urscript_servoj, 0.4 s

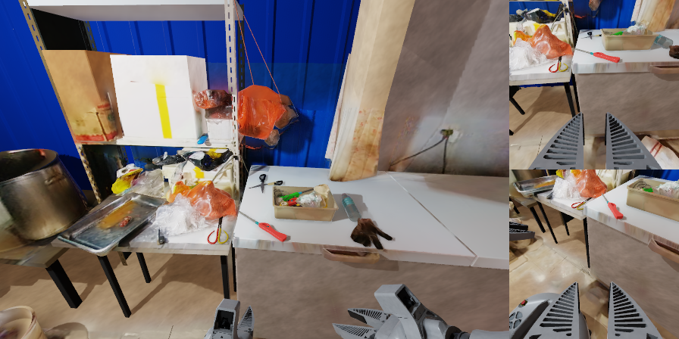R joints -101 -26 27 -157 12 -60 36, 336 -223 91, 57 37 -73, 54 -84 0, 53. L joints 99 3 29 -146 12 44 12, 377 47 70, 80 -14 -58, -17 -99 1, 37. Base. Camera 44 22 662, 90 -3 -44, -2 -100 1
servoj([-1.7688, -0.4526, 0.4731, -2.7353, 0.2085, -1.0416, 0.6281]) # right
rq_move(141) # right
servoj([1.7284, 0.0569, 0.4982, -2.5517, 0.2144, 0.7693, 0.2068]) # left
rq_move(176) # left
set_base([0.000, 0.000, 0.0000])

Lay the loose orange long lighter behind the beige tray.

rq_move(174) # left
set_base([0.020, 0.002, 0.0101])
